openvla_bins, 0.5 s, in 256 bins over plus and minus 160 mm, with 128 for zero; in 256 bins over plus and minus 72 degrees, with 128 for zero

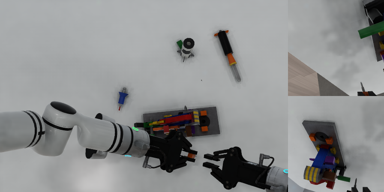R 146 146 813, -78 -15 61, -12 99 10, 12. L 104 134 815, 79 26 55, 28 -96 6, 10. Camera 929, 0 -24 -97

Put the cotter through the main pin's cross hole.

132 127 143 190 118 67 46 125 66 93 120 99 111 0
